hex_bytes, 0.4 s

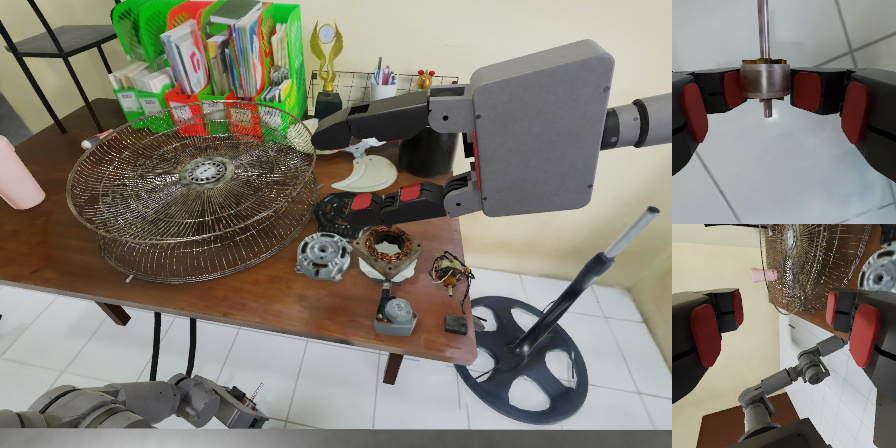R 8 262 369, -91 35 22, 34 94 -8, 106. L -282 1168 325, 15 97 17, 82 -3 -57, 21. Base. Camera 490, 0 70 72, 100 0 0

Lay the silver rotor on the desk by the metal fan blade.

80080080080080080000F8637717DB82E810818E44800800800
